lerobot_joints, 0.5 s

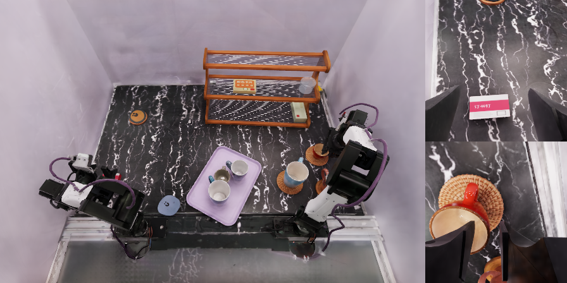R joints -30 95 61 -33 -6 -6, 300 -465 54, 38 -11 -92, -38 -92 -5, 27. L joints 72 69 32 -27 71 63, 206 456 110, 94 -17 -30, -17 -98 1, 89. Camera -185 0 942, 52 3 -85, 0 -100 -3
{"right_j1.pos": -29.7, "right_j2.pos": 94.6, "right_j3.pos": 60.7, "right_j4.pos": -33.5, "right_j5.pos": -5.9, "right_j6.pos": -5.9, "right_grip.pos": 31, "left_j1.pos": 71.9, "left_j2.pos": 68.9, "left_j3.pos": 31.6, "left_j4.pos": -27.3, "left_j5.pos": 70.9, "left_j6.pos": 62.9, "left_grip.pos": 99}

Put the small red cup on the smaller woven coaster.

{"right_j1.pos": -29.5, "right_j2.pos": 92.1, "right_j3.pos": 70.0, "right_j4.pos": -46.1, "right_j5.pos": -5.8, "right_j6.pos": -6.3, "right_grip.pos": 32, "left_j1.pos": 71.9, "left_j2.pos": 68.9, "left_j3.pos": 31.7, "left_j4.pos": -27.3, "left_j5.pos": 70.9, "left_j6.pos": 62.9, "left_grip.pos": 99}
